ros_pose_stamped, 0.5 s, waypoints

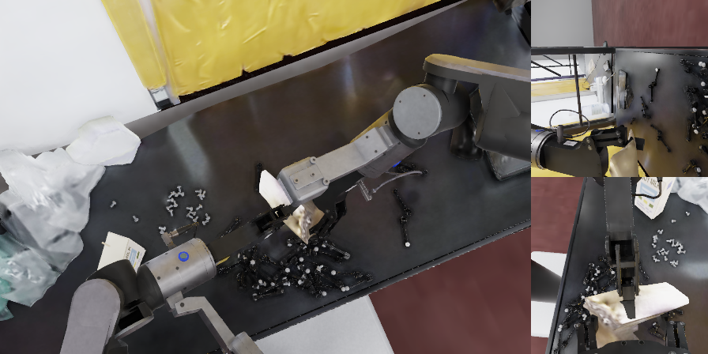R 316 -75 143, -6 60 -80, 100 9 0, 70. L 309 -59 160, 16 -94 -31, -2 31 -95, 13. Camera 170 34 965, 24 -10 -97, -37 -93 0
right_pose: {position: {x: 0.3157, y: -0.0745, z: 0.1427}, orientation: {x: -0.638, y: -0.701, z: -0.214, w: 0.237}}
right_gripper: {position: 0.0696}
left_pose: {position: {x: 0.3089, y: -0.0589, z: 0.1604}, orientation: {x: -0.055, y: 0.808, z: -0.584, w: 0.056}}
left_gripper: {position: 0.0133}

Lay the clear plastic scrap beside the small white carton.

right_pose: {position: {x: 0.3158, y: -0.0845, z: 0.1507}, orientation: {x: -0.636, y: -0.702, z: -0.216, w: 0.237}}
right_gripper: {position: 0.0704}
left_pose: {position: {x: 0.3115, y: -0.0533, z: 0.1476}, orientation: {x: -0.063, y: 0.816, z: -0.572, w: 0.060}}
left_gripper: {position: 0.0000}
